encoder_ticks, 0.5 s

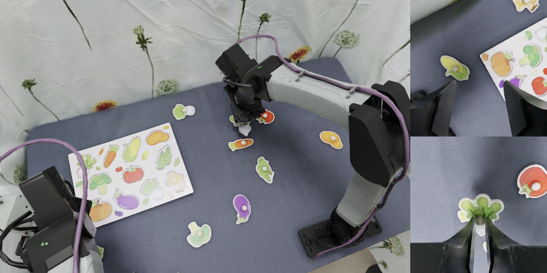R joints 23 105 76 -44 8 24, 346 -115 73, 32 -1 -95, -5 -100 0, 13. L joints 15 51 47 -57 -24 -43, 179 344 152, 33 50 -80, 89 -46 8, 64. Camera -13 106 822, 41 -13 -90, -31 -95 0
2305,3240,2911,1548,2136,2321,13,2215,2626,2579,1405,1777,1557,64

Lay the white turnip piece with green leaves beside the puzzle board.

2464,3503,3243,1375,2233,2787,0,2300,2600,2344,1553,1692,1314,47
